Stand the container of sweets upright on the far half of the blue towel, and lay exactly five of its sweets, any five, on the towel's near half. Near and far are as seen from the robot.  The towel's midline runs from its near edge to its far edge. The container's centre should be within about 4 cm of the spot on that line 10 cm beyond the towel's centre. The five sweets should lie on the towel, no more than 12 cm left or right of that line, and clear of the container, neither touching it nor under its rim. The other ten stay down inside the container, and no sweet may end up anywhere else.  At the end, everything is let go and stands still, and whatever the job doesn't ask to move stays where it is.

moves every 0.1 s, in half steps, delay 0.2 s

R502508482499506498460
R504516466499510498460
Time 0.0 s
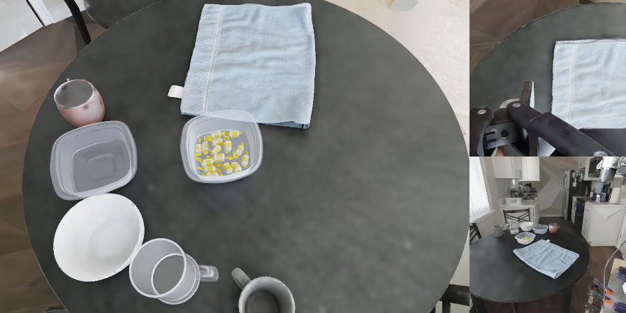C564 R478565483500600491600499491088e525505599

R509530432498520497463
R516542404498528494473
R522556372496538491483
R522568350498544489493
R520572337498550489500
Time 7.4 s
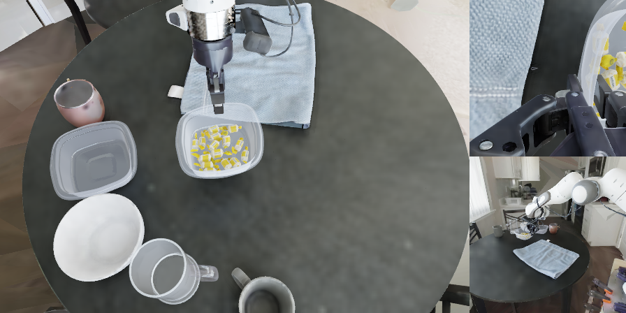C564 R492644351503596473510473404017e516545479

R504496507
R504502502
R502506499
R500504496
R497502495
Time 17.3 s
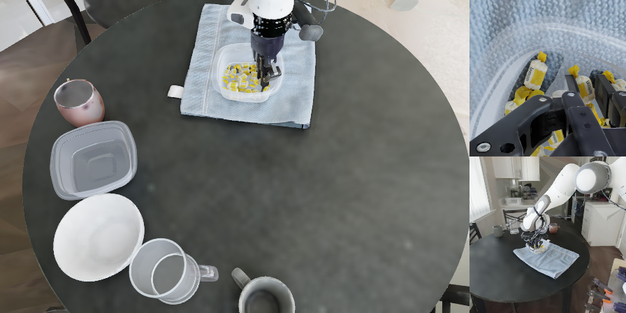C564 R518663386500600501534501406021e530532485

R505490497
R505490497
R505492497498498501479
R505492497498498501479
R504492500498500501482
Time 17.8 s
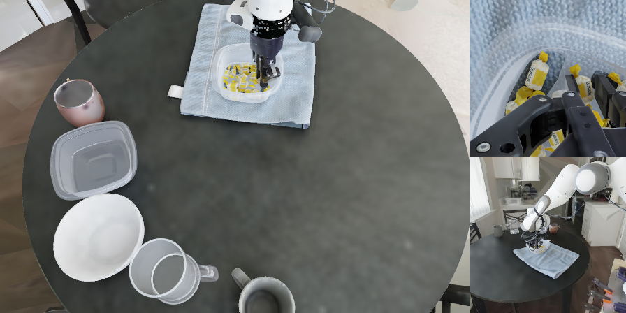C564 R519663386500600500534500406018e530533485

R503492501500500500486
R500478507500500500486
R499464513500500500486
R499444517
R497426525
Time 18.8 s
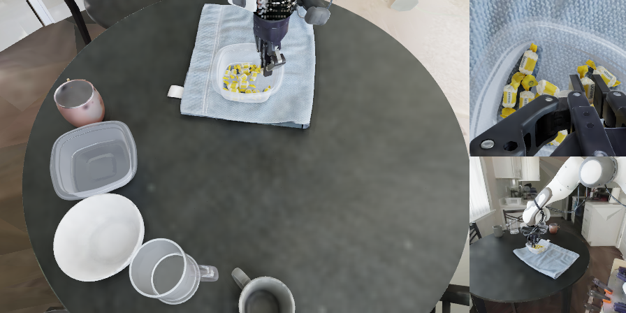C564 R520648384501600497534496406014e530526489

R490472533508500505490
R489490531508502505490
R488496529508502505490
R489496526508502505490
R489494524508502505490
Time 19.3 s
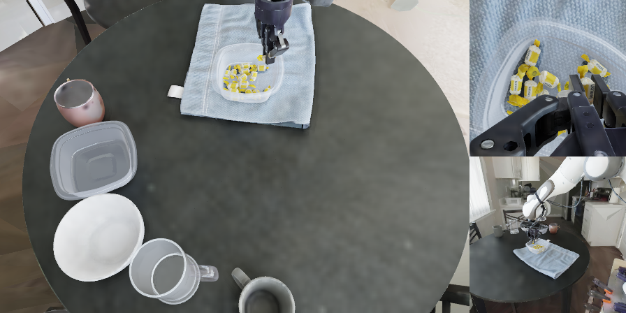C564 R521643385502600497535497406014e530521493

R491492520505502504490
R495492515
R499494510
R500496504
hold
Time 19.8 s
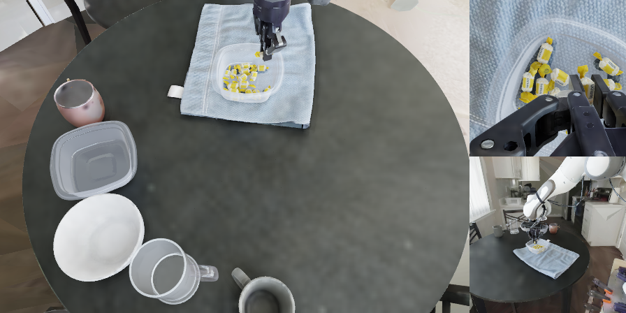C564 R519642388500600500534500406014e530520493

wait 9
R495502515500496500490
R493502533500492500490
R486500566500484500490
R482494593499476498490
R474488626496468498490
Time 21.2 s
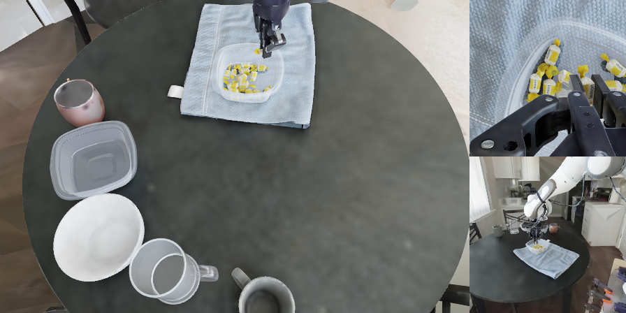C564 R518643392499600502536502407014e530518496

R471484650496462498490
R469482670493460497490
R469480680493458497490
R470490682493454497490
R470500679493452497490
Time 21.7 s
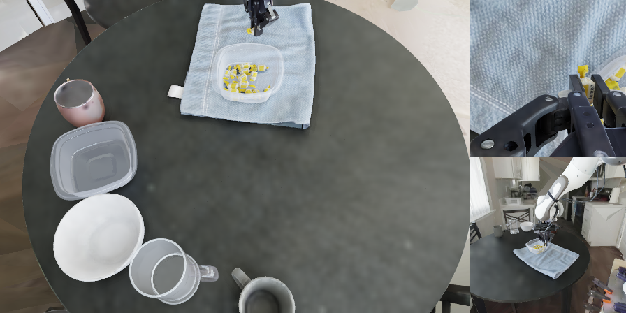C564 R513643416499600503554503416014e527508507

R477534641493452497490
R483564606492452498490
R490576559492460498490
R496580524493468497490
R500568500493480497490
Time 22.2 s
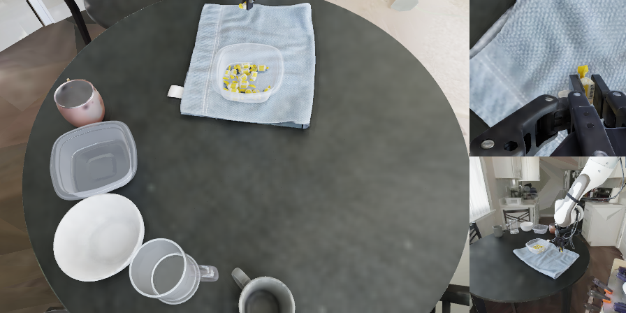C564 R508650442499600503575503434014e524501518

R499560487494488499490
R496542483494494499519
R496526479494498499519
R495512477493498497519
R494506476493498497510
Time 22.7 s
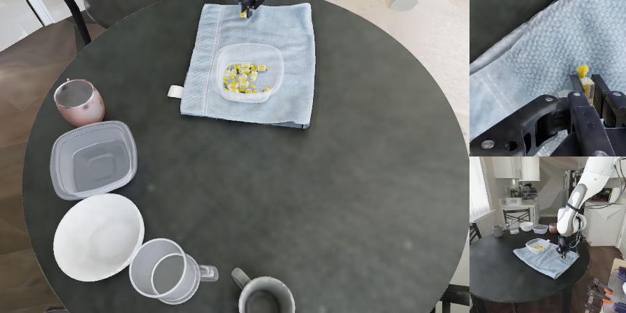C564 R509660445499600503580503440023e523504513

R495504477493498497500
R496504479493500497500
R496506483
R498506489
R498506494
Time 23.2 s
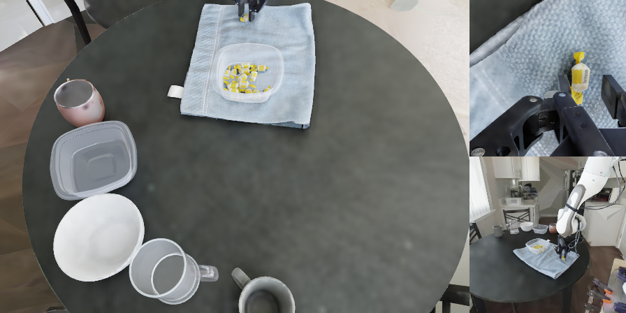C564 R508660443500600501580500440033e523505511

hold
hold
hold
hold
hold
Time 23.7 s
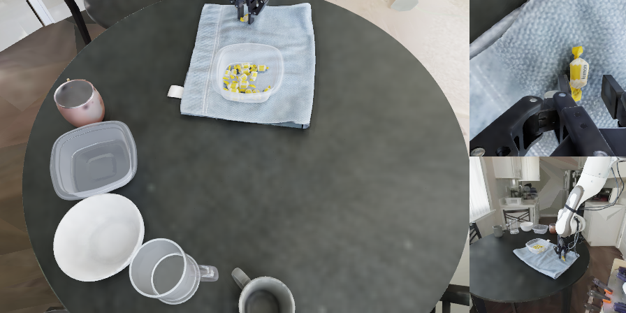C564 R508661442500600500580500440033e523505512

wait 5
R501476502
R501456502500498500500
R502418496500488500500
R501384494501480502500
R507376460503466501500
R510378424504458502500
R513416384504452502500
R512456354507452503500
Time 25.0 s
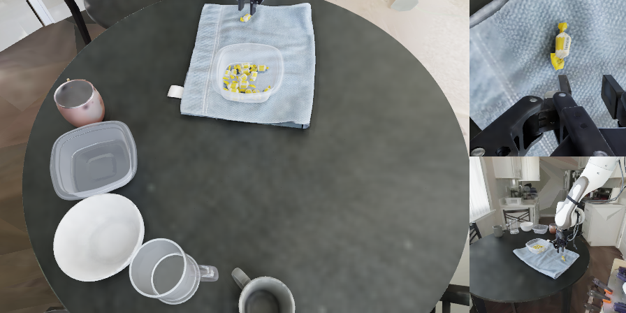C564 R509645434501600497587498451033e522502516

R513490337508452505500
R513514322509452506500
R509526330509456506500
R505528339510460505500
R497524371508468505500
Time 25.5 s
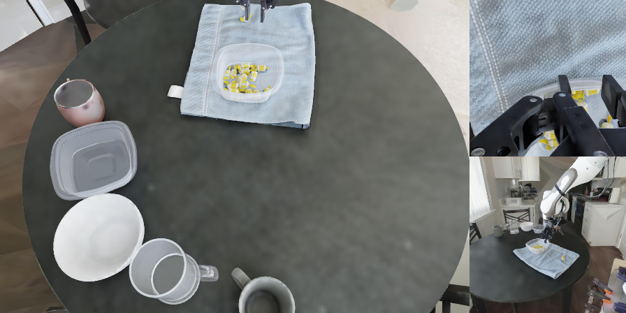C564 R514636406502600496598497478033e523507509

R494518395508474505500
R491514434508482505500
R490510466508488505500
R491508487506494506500
R491504497507496507500
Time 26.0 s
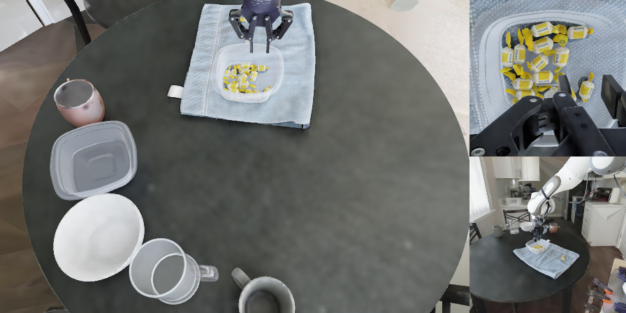C564 R515639388503600497600497493033e523518496

R492502503507496507500
R492502505506496506500
R494502502505498504500
R497504502
R497504499
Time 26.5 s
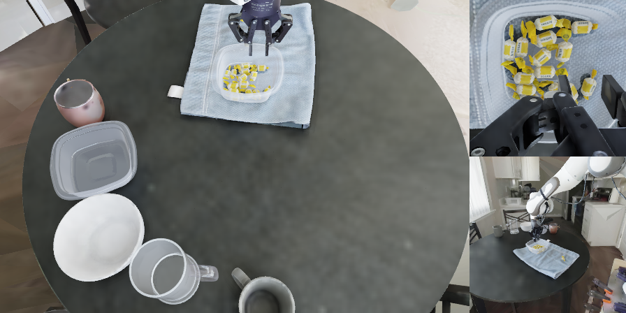C564 R514639387501600499600499495033e523519494

R498502501
hold
hold
hold
hold
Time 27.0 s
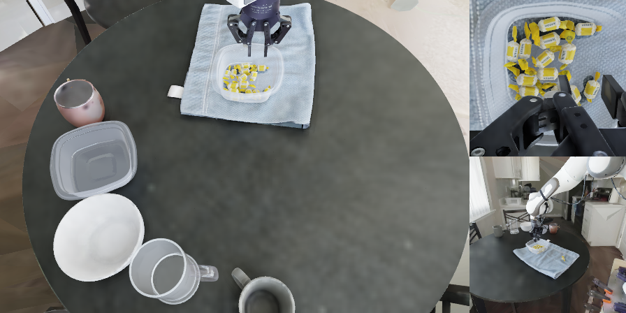C564 R514640387500600500600500495033e523520493

R501516502500502500491
R500536500500500500491
R500568500500500500494
R499592498
R497594492
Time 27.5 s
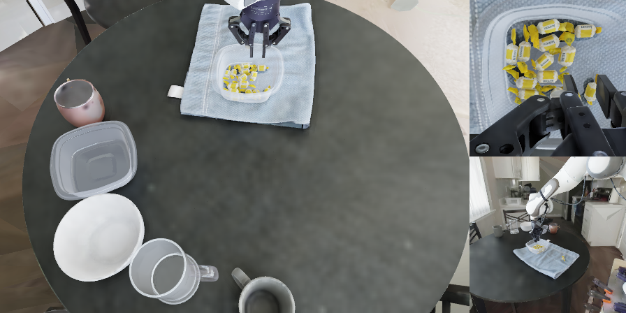C564 R514643388500600502600500495024e523522492

R497588488
R497556485
R499528484493500500500
R501508483493500500500
R500498486493500500500
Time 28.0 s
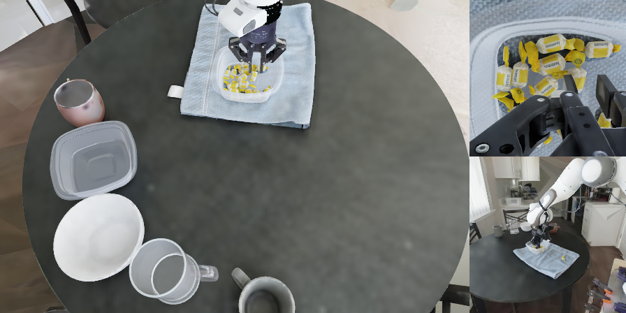C564 R514657389500600503600500495024e522527488

R500498486494500499500
R501500490
R500512493
R501524494
R502534499
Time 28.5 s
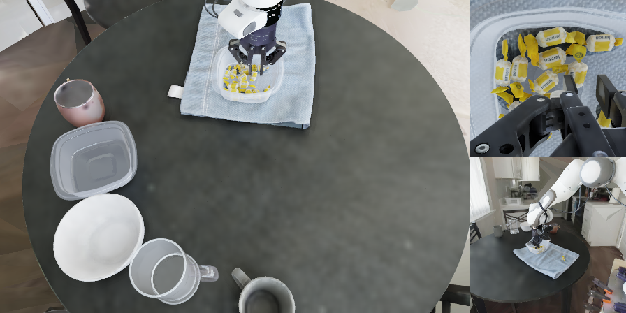C564 R514657388500600501600500495024e522528487

R502538499
R502528499
R501516497
R503510498
R503510498
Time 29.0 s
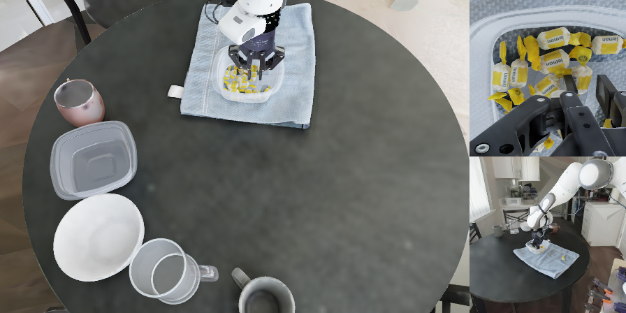C564 R513661388499600501600501495024e522530486

R503508498
R503506498
R502502499
hold
hold
